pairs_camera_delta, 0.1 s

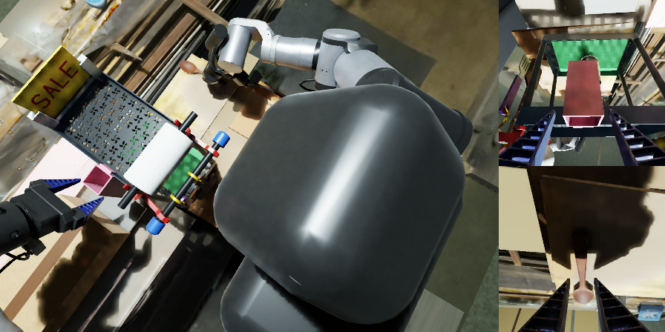R -142 -320 1009, -32 -1 95, -43 89 -13, 34. L -372 58 674, 35 -25 90, -82 -55 17, 72. Camera 950, 0 -18 -98

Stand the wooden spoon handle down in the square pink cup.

R: position x=-2 y=+1 z=+5 grip=-1 | L: position x=+0 y=+0 z=+0 grip=+1
